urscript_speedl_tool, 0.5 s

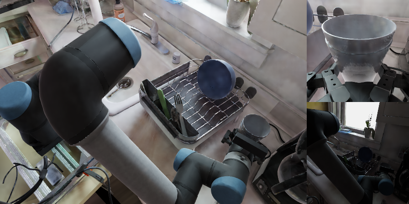R 342 620 310, 55 40 73, 80 0 -60, 71. Camera 683, 0 79 61, 100 0 0

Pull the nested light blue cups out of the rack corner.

speedl(in_tool([0.032, -0.010, -0.118, 0.10, -0.24, -0.17]), a=5)
rq_move(163)
